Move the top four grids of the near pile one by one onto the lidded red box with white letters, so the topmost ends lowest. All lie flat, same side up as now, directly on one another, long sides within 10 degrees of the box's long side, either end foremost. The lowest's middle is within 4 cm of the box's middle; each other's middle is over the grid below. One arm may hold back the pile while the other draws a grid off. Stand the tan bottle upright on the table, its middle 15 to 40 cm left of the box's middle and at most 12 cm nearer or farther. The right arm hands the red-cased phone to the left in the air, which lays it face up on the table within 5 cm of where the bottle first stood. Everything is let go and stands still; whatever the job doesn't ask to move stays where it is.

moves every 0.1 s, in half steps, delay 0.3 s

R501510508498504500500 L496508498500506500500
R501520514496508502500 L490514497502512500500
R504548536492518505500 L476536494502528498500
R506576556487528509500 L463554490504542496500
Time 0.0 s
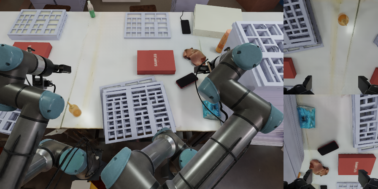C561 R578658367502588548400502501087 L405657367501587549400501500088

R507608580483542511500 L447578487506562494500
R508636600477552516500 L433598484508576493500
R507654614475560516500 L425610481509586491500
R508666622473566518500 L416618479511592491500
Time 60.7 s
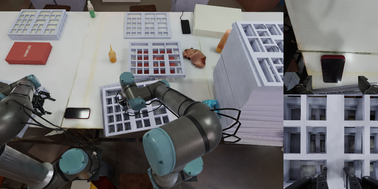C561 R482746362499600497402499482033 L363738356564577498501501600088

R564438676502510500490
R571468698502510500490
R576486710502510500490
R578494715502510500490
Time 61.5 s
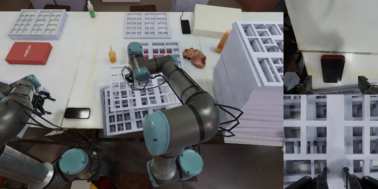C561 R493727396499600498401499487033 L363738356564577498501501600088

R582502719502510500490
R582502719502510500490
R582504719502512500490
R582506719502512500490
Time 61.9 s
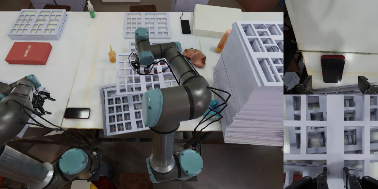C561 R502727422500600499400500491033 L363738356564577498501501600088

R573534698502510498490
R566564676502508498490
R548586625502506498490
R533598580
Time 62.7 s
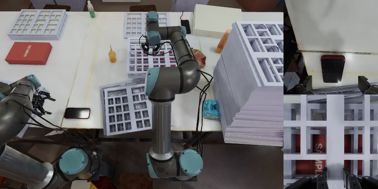C561 R518735465501600500400501498033 L363738356564577498501501600088

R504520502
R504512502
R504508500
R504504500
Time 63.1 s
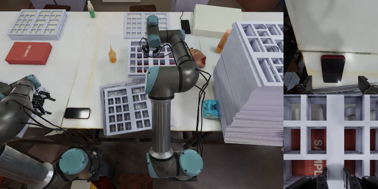C561 R518742467501600501400501498033 L363738356564577498501501600088

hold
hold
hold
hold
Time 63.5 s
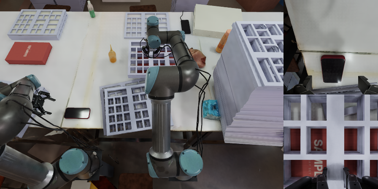C561 R519744467501600501400501499033 L363738356564577498501501600088

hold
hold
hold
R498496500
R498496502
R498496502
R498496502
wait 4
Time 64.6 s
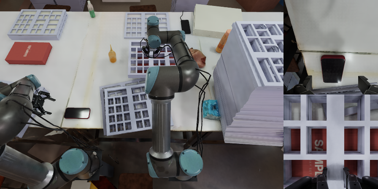C561 R519744467501600500400501499033 L363738356564577498501501600088

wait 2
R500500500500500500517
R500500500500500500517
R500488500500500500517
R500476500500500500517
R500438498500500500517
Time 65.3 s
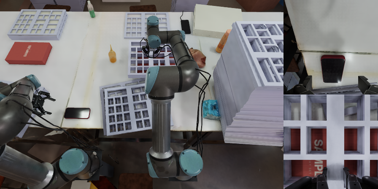C561 R519743467501600501400501499033 L363738356564577498501501600088

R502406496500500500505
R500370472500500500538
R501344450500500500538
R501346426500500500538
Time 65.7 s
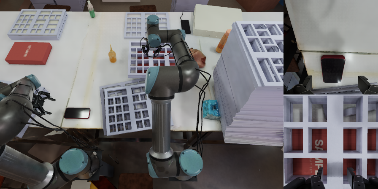C561 R519740467501600501400501499049 L363738356564577498501501600088

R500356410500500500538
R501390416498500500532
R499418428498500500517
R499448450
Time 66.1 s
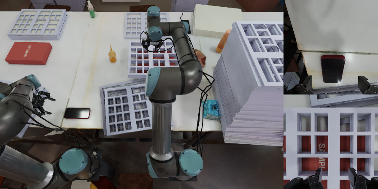C561 R519723462501600501400501499062 L363738356564577498501501600088

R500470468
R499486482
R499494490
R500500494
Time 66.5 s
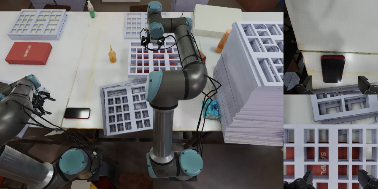C561 R519712454501600501400501499087 L363738356564577498501501600088

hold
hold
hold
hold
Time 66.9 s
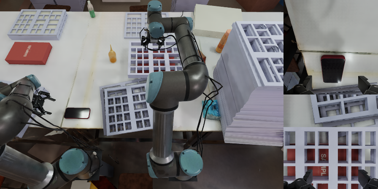C561 R519711452501600500400501499087 L363738356564577498501501600088

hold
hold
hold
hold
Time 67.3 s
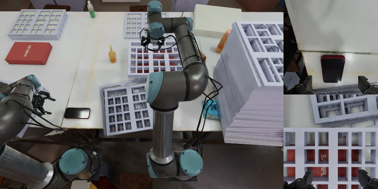C561 R519711452501600500400501499087 L363738356564577498501501600088

hold
hold
hold
hold
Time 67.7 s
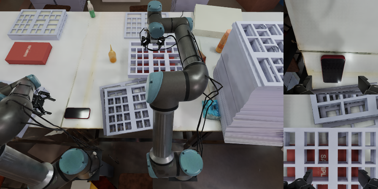C561 R519711452501600500400501499087 L363738356564577498501501600088

hold
hold
hold
hold
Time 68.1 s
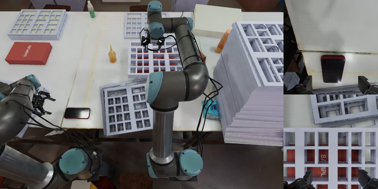C561 R519711452501600500400501499087 L363738356564577498501501600088

done
